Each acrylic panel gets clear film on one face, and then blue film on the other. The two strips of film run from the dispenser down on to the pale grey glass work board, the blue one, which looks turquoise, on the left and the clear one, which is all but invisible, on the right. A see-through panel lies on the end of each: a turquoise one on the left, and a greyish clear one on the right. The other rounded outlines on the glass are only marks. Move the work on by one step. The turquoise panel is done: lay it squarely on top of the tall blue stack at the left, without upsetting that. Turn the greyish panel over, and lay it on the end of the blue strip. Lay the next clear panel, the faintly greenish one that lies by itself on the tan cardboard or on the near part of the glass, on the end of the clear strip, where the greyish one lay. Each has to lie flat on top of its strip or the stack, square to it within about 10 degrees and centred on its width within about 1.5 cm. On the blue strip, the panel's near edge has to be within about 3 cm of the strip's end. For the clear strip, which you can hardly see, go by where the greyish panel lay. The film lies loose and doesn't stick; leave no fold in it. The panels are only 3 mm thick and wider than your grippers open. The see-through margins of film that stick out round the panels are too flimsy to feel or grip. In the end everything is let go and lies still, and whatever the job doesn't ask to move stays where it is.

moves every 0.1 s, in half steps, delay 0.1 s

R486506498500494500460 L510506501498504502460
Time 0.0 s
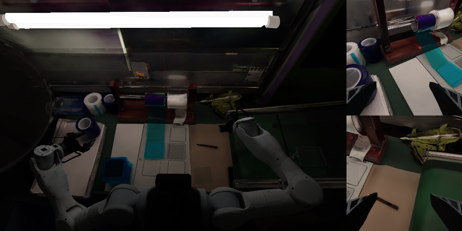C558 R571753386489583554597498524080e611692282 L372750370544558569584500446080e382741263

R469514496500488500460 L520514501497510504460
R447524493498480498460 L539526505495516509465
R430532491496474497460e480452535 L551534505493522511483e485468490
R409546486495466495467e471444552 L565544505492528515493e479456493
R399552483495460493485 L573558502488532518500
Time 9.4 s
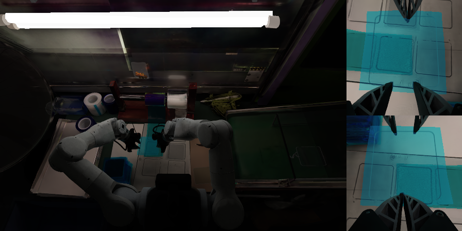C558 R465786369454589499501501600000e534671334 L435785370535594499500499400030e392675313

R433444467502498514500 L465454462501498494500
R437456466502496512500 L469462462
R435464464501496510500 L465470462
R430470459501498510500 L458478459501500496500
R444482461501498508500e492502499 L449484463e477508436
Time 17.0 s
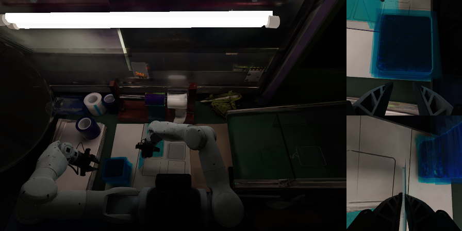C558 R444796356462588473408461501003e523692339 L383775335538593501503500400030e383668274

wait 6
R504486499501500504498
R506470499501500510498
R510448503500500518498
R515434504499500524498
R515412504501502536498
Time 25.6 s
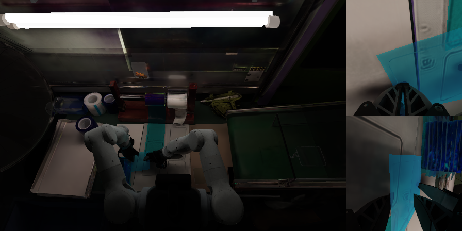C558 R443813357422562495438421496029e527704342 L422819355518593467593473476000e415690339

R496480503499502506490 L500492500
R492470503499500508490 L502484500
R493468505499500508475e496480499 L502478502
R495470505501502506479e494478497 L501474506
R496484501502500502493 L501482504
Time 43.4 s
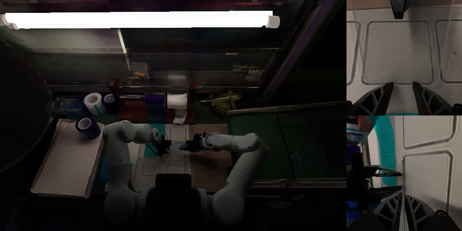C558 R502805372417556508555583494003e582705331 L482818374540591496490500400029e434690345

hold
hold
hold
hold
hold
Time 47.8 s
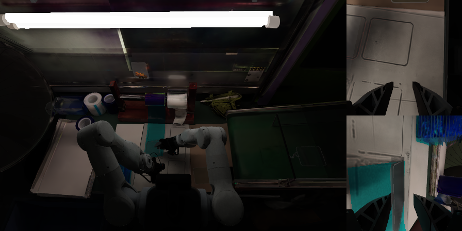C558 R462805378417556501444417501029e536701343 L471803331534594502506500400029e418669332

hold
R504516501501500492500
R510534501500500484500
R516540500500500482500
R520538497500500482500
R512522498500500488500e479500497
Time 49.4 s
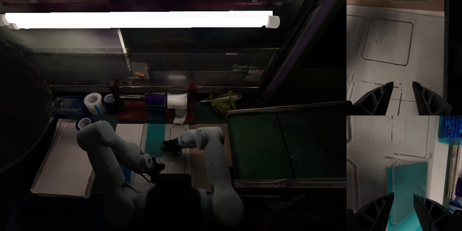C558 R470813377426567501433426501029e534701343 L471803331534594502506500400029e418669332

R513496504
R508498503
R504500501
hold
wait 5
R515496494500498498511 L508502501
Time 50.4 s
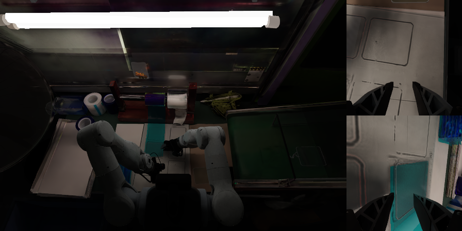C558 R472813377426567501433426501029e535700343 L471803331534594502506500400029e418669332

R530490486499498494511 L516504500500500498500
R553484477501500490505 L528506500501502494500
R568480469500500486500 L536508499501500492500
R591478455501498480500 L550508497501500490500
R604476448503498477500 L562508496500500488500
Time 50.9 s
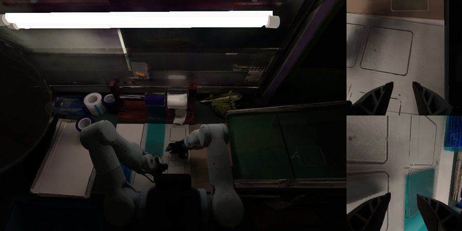C558 R484811370432573500427432501039e537691341 L478803331538592503507501400029e420673334

R609480443501498476500 L568510497500502486500
R609484441500498474500 L570510497500502486500e505546524
R607490439500498472500 L572510496500500486500e507550523
R604494436500498472500 L574510494500500484500
R604500434502496471500 L574512494500500484500
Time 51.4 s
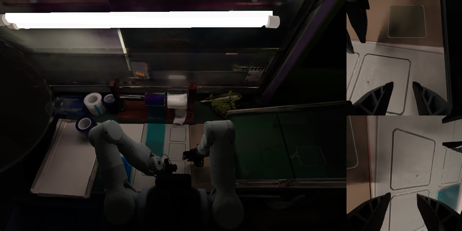C558 R513808354451587499413451498039e539676336 L495805331550587504506501400029e423683340

R604504432500496472500 L574514494500500486500
R604508432500498474500 L574518494500500486500
R602510434500498474500 L574520494500502486500
R585510440499498476500 L560520494500502488500e552530515
R568508452498498482500 L550516495501500490500e554518511
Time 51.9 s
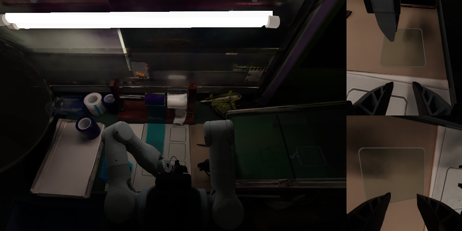C558 R540809338474597500404474495039e538671334 L514809330561579504506500400029e431694345

R548506465498498488500 L528516498
R533506475499498490500 L518512500499500496500
R516504486 L512506500
R505504493 L504504499e522492501
R501502496 Le522488499
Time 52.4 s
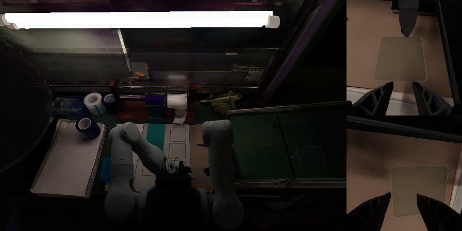C558 R549810332482598499402482494039e537672335 L520811329565576504507500400029e438698346

L496502503
hold
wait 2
R500512502 L498512502
R501524508 L499524506
R501518506 L498518502e530498500
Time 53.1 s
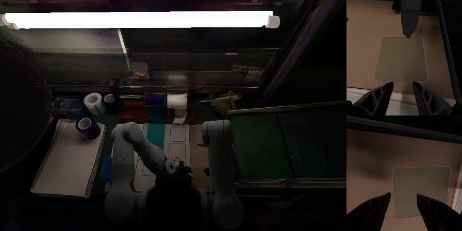C558 R550811331483599499402483494039e537673335 L520812330565576504507500400029e440697346

R498516502 L498516500e538492499
R499518504 L497518504500500502500
R499518506 L497518506
R499516504500498502500 L500514500
R498512502 L500512498e534496497
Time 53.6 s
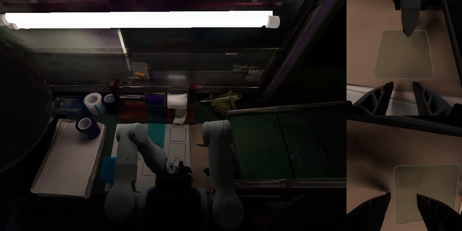C558 R550816333483599499402483493039e538678337 L520817331564577505507500400029e446698347

R498512500 L500512498e542492496
R498508500 L496508503
R498506500 L498504502
R498504502 L500504502
R498504502 L500504500e531492494
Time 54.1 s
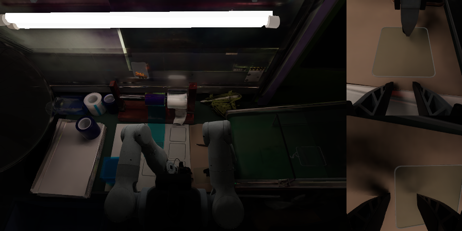C558 R550818333483598499402482493039e539680338 L520819331564577504507500400029e451698346

R498504502 L500506498e537490493
R498506502 L498506500
R498506502 L498506502
R498504502 L496504503
R498504502 L496504501e512498498
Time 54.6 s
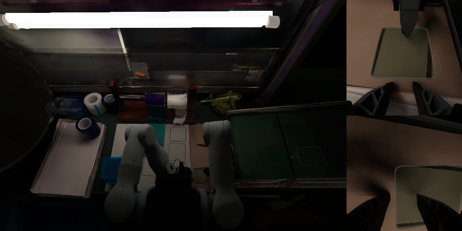C558 R550819333482598499402482493039e539680339 L521820331565576504507500400029e455697345

R498504502 L496504501e512498498
R498504502 L494504501
R498504502 L494504501
R498504502 L494504501
R498504502 L496504501
R498504502 L496502501
R498504502 L496502501
R498504502 L496504501
R498504502 L496504501
R498504502 L496502501
R498504502 L496502501
R496502501 L498500500
R496498501 L498500500
R492500499 L504500501
R486502500 L510502501
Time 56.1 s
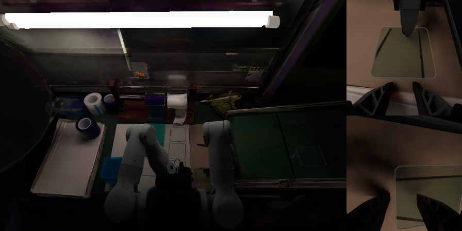C558 R550819333482598499402482493039e539680339 L521820331565576504507500400029e457696345

R484500500 L512500500e520498495
R482500498 L510500499e520496495
R484496498 L508498499
R486494498 L510494499
R488488500 L512488500
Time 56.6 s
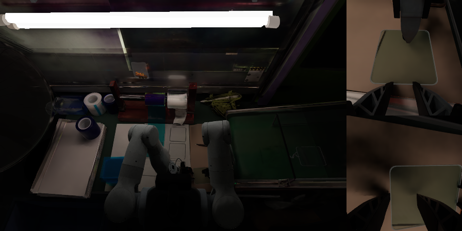C558 R548819333483598499402483493039e538680338 L522820332564577505507500400029e459695344

R486482502 L514482500
R488476502 L516472498
R490474501 L516464498
R490482501 L516472500
R492492503 L516484500
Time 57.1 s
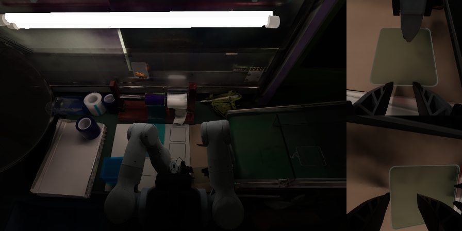C558 R547814333484599499402484493040e536675336 L522816332562578505507500400029e459692344

R492498501 L516490498
R490498499 L514490498
R490498499 L514490498
R490498499 L514490498
R492500499 L514490498
R492500499 L512492498
R492500499 L512492498
R492500499 L512492496
R492500499 L512492496
R492500499 L512492498
R492500499 L512492498
R492500499 L512492498
R492500499 L512492498
R492500499 L512492498
R492500499 L512492498
R484498504 L510492503
R479498507 L507492507
R470498518 L496490517
R461496525501500504500 L487490526
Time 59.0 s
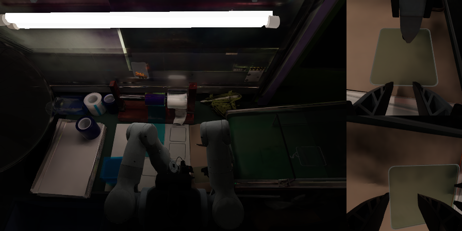C558 R547813333484599499401484494041e535674336 L522816332563578504507499400029e459691344

R452496535 L479488537
R445494542501502504500 L471488542501504496500
R440494546e501488494 L466488551501506496500
R436494551503502504500e505490495 L463488555501504496500
R452494537503504506500 L479490537
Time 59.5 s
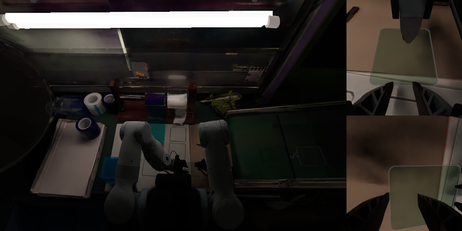C558 R537813342485599498401485496041e533672334 L512815342563578502504499400029e452688344

R452496535503504506500 L479490537501504496500
R443498540501506504500 L468490545501508496500
R452496537 L479492539
R452498535501502504500e506502501 L478492535501504496500
R441498540501506504500e509504505 L467492543499506496500
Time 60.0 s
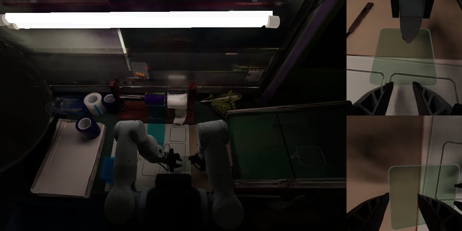C558 R528812350484599500401484500041e531672334 L504814351563578501501500400029e446686344

R450498535503504506500 L477494535
R452500533501504504500 L478494535502504498500
R443502540501506504500 L469496542499508496500
R452500533e505510505 L478496535501504496500
R452502531501502504500e507512507 L478498531501504496500
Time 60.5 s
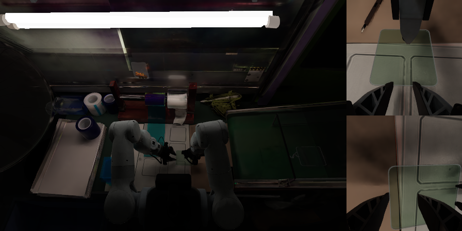C558 R518812360484599501401484505041e531674335 L493814362563578497496500400029e440687344

R443502538499506504500 L471498538499506496500
R450500533501504504500 L476500533
R457502526 L483500526
R457502526501502504500e505516509 L483500524500502498500
R457502526e509516509 L483500524
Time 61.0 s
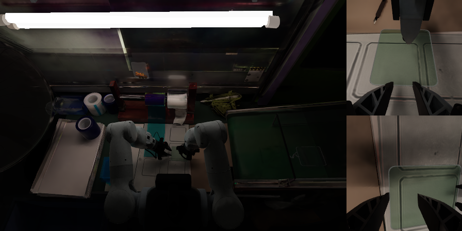C558 R510813368485599501401485508041e530677336 L485814370563578495493500400029e436690345

R468502514501502506500 L496498513
R471500512 L497498510499502496500
R471500512 L497498510
R470500514 L497498510
R473500510e509510505 L499500508
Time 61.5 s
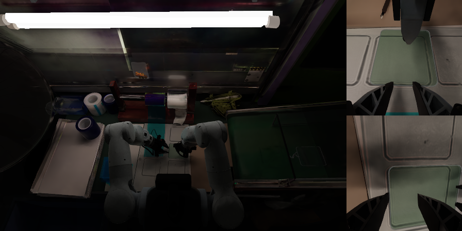C558 R506813371484599502402484508041e531679337 L481815374563578495492500400029e434692345

R475500509e511510507 L501498506
R478498505 L506498503
R480498505 L506498501
R479498507 L504498503
R477500509 L503498506
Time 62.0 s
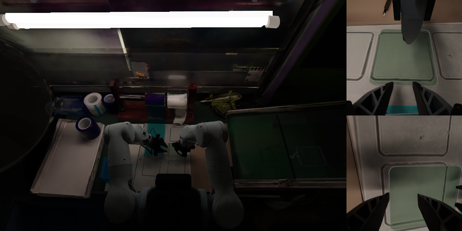C558 R504814373484599502402484508041e532681338 L479815376563578495492500400029e433693345

R477500507 L503498504
R480498503 L506496499
R484498500e508504503 L510496497
R484498500e508502503 L510496497
R484498500 L512496496
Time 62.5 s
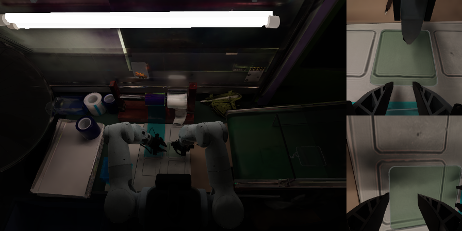C558 R503814374485599502402485508041e532682338 L478815377563578495492500400029e433694345

R484498500 L512496496
R486498500 L512496496
R486496500 L512496496
R484496500 L512496496
R484498500 L512496496
R486498500 L512496498
R486496502 L512496496
R484496502 L512496498
R484496502 L512496498
R486502500 L514500496
R490506497 L515506494
R490508499 L514508496
R492508499 L510508497
R494508501 L506504499
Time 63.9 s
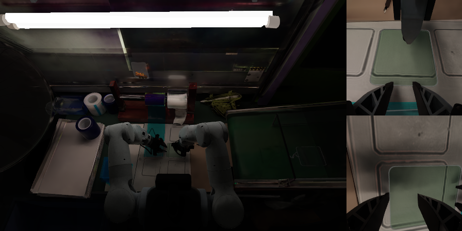C558 R503816374484599502402484508041e533683339 L478817376563578495492500400029e433695345

R498506500 L504504499
L502502500
R502500500 L498500498
R506500499 L494498499
R508498501 L492498499
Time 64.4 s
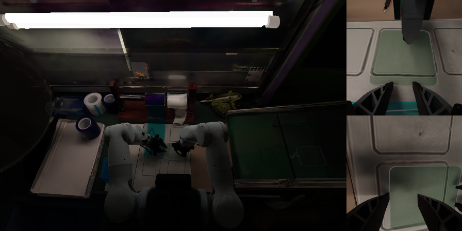C558 R503817374483598502402482508041e534684339 L478818376564577494491500400029e432696346

R508498501 L494500499
R506498503 L494500499
R506500503 L494502499
R506500503 L494502499
R506500503 L494502499
R506500503 L494502499
R506500501 L496502499
R504500501
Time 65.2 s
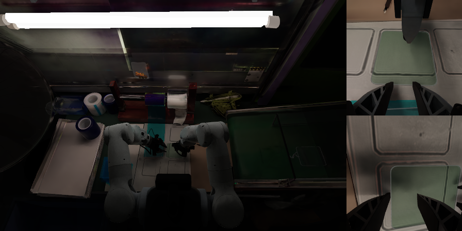C558 R503816374482598502402482508040e534683339 L477817377564576494491500400029e432696345

hold
hold
R510488499 L492488501
R516474498 L484476502
R522450499 L476450503
R524432501 L474432503
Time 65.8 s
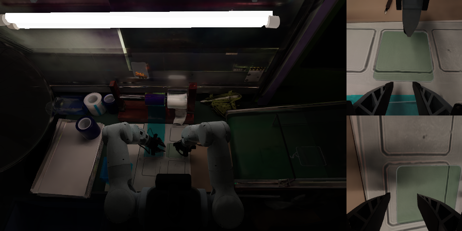C558 R506813373483598501402483508040e535681338 L475814376564577494492499400029e431693345

R515454506 L487454506
R505482507 L497484504
hold
hold
hold
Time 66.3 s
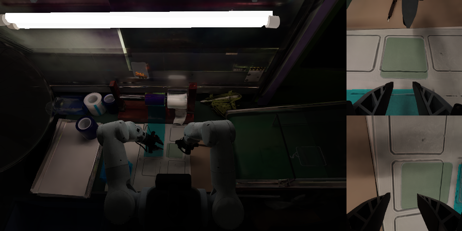C558 R509806374483598502402483508040e538674336 L472807377564577494492500400029e428687343

hold
hold
hold
hold
hold
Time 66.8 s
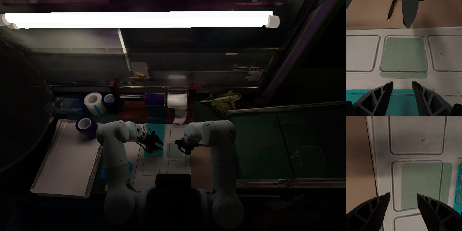C558 R508806374482598502402482508040e538674336 L472807377564577494492500400029e428687343

hold
hold
hold
hold
hold
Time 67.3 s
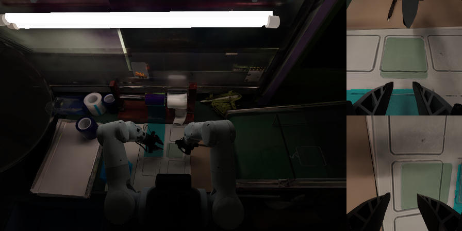C558 R508806374482598502402482508040e538674336 L472807377564577494492500400029e428687343

done
